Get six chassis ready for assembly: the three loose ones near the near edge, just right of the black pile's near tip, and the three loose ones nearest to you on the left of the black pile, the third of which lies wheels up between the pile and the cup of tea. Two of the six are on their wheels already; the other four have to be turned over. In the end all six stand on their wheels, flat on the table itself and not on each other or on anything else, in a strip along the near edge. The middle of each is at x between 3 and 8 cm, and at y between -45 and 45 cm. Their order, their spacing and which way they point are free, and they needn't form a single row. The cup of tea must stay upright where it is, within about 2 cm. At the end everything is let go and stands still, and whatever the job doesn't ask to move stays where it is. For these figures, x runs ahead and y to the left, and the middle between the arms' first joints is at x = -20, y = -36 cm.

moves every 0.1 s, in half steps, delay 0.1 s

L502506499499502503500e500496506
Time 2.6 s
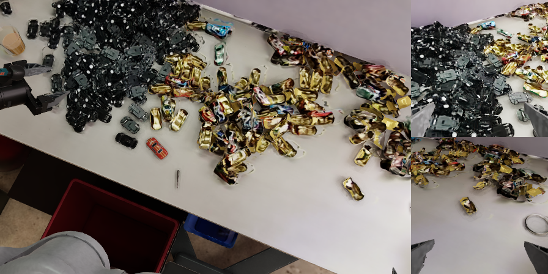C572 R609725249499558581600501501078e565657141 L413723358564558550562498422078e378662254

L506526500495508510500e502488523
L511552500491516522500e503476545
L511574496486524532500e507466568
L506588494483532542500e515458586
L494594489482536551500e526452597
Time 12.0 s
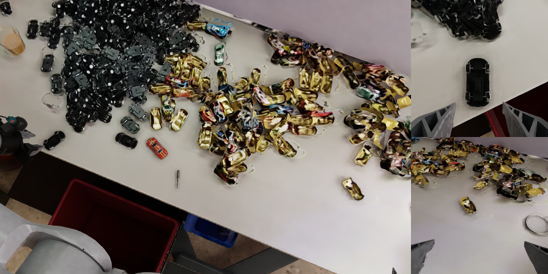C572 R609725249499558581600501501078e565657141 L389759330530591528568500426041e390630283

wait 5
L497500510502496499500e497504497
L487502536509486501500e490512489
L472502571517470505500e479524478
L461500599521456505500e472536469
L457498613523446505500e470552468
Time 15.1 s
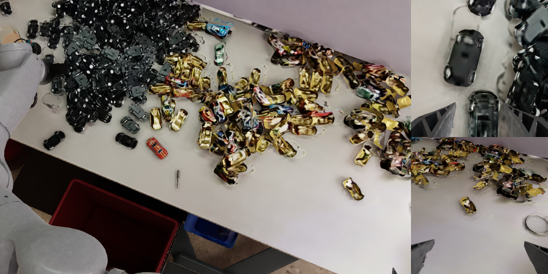C572 R609725249499558581600501501078e565657141 L390768383493593537598501518041e397675288

L502518506
L504518505
L508516499
L510516492
L509516490
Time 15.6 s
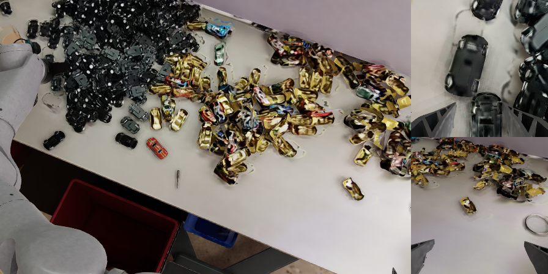C572 R609725249499558581600501501078e565657141 L389769385493592538598500519040e399677290

L509516490
L509514490
L509514490497502499479
L509514490497502499479
L504498486496502501488
L502482482
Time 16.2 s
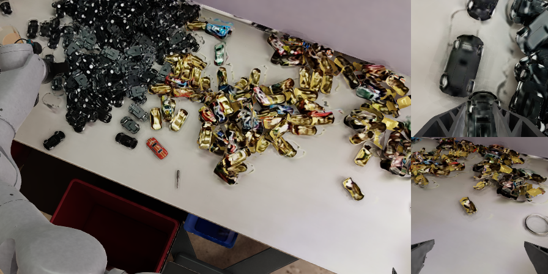C572 R609725249499558581600501501078e565657141 L390770383493593537598500518021e398676289

L502456493
L496440501e471458491
L499460503e483468495
L494484502
hold
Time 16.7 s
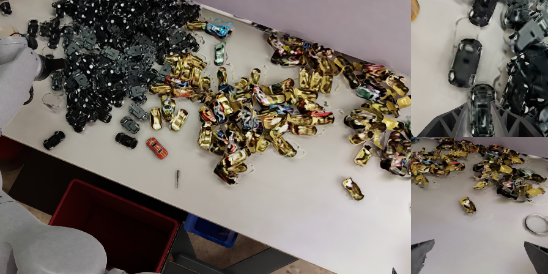C572 R609725249499558581600501501078e565657141 L390761382493593537598500518020e394670287

hold
hold
L507512489496502499500
L511524477493506498500
L509530484495504498500
L501530496
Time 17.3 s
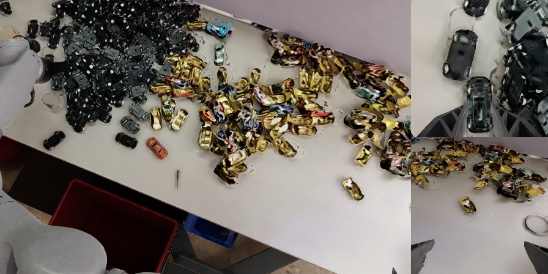C572 R609725249499558581600501501078e565657141 L392764380495594534599500515020e395671287

L499528503
L501524504
L501520502
L501516504
L501510502
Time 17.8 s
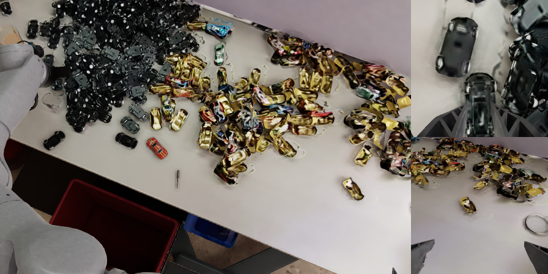C572 R609725249499558581600501501078e565657141 L391770381495594534599500516020e397674289

hold
hold
hold
hold
L500500500500500500487
L500500500500500500487
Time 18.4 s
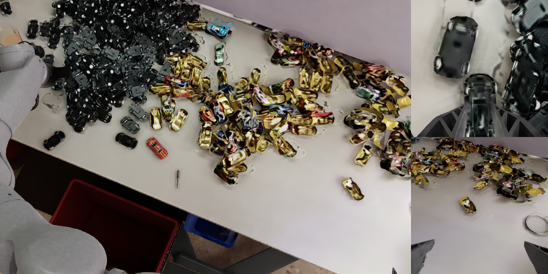C572 R609725249499558581600501501078e565657141 L391770381495594534599500516013e398674289

L500486500498500501493
L500472500498500501495
L499452504502500499495e479464495
L497440503503500501495e473458490
L492460503
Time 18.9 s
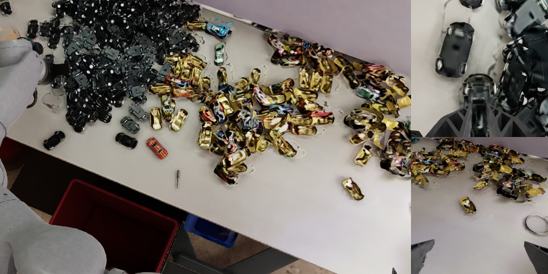C572 R609725249499558581600501501078e565657141 L392763380495594533599500516012e396671289

L499484503
hold
hold
L498496501
L498496501
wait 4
L491500480500512500490
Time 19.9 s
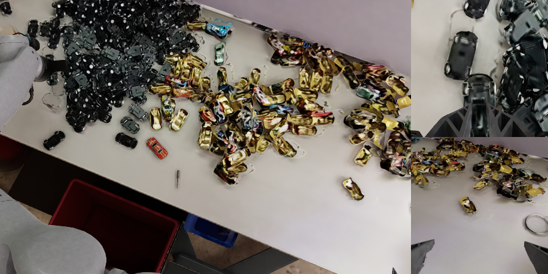C572 R609725249499558581600501501078e565657141 L392761381494594534599500516012e393667287

L484502459500524500490
L470504445499526503490
L472506444498526501490
L472504444498528501490
L471506442497528503490
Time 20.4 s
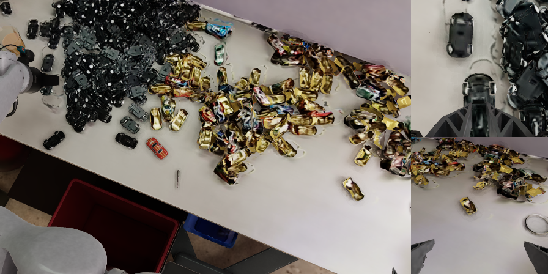C572 R609725249499558581600501501078e565657141 L388760370504594535600499492012e387660281

L472504444499526503490
L474504444499526503490
L471506442497526503490
L476506443498528501490
L476506443498528501490
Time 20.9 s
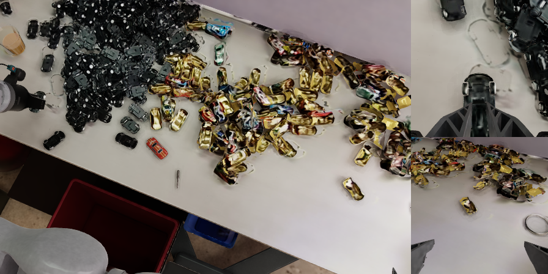C572 R609725249499558581600501501078e565657141 L383760358512593533594499467012e383652276

L471508442497526503490
L474510444499526503490
L476512443498526501490
L478524450496524501490
L480536462498522501490
